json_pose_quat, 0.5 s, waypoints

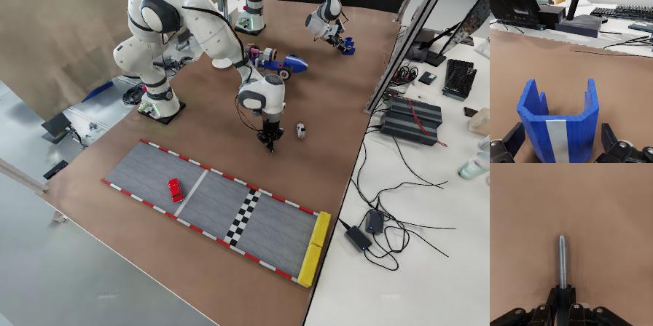R 611 -484 16, 7 -6 -100, 68 73 0, 18. L 716 527 32, 77 38 -50, 44 -90 0, 88. Camera 846 -1128 869, -28 48 -83, 87 49 -2
{"right": {"position": [0.611, -0.484, 0.016], "rotation": [0.041, 0.364, 0.930, -0.015], "gripper": 0.018}, "left": {"position": [0.716, 0.527, 0.032], "rotation": [0.114, -0.845, -0.196, -0.484], "gripper": 0.088}}

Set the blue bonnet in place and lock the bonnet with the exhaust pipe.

{"right": {"position": [0.612, -0.483, 0.016], "rotation": [0.037, 0.360, 0.932, -0.015], "gripper": 0.000}, "left": {"position": [0.714, 0.526, 0.035], "rotation": [0.115, -0.844, -0.196, -0.486], "gripper": 0.048}}
